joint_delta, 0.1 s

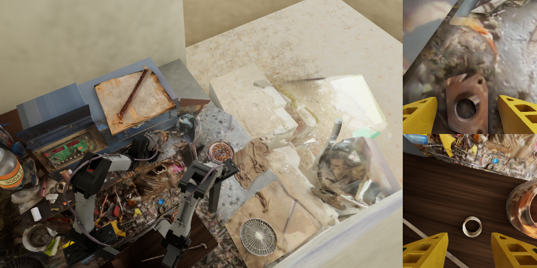R joints 124 121 71 -46 25 104, -132 9 8, 39 16 -91, 35 -93 -1, 44. L joints -56 124 63 16 -3 9, 297 -106 20, 45 -55 -70, -85 -50 -16, 63. Camera -398 6 1256, 44 -26 -86, -50 -86 0

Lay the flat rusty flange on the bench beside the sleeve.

R500502500497498500502 L500500501498500500497
